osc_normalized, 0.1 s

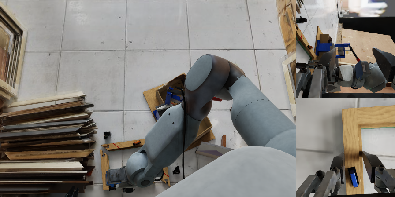R 252 58 20, 10 26 -96, 93 -37 0, 30. L 283 191 219, 62 -79 0, -1 -1 100, 59. Camera 105 27 1190, 32 -18 -93, -50 -87 0

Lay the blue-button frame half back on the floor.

[0.000, 0.000, 0.000, -0.011, -0.002, 0.000, 0.12, 0.000, 0.000, 0.000, 0.000, 0.000, 0.000, -0.18]
